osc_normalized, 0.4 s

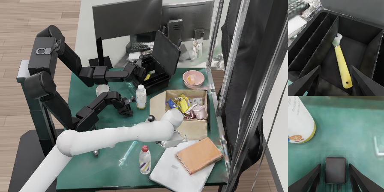R 457 -8 20, 53 0 -85, 0 -100 -1, 50. L 547 270 128, 41 61 -68, 81 -59 -4, 53. Camera 484 -1545 1769, 3 69 -72, 100 -4 0

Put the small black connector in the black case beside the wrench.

[-0.019, -0.019, 0.223, 0.019, 0.014, 0.005, -0.01, -0.147, -0.187, -0.046, -0.042, 0.075, -0.267, -0.37]
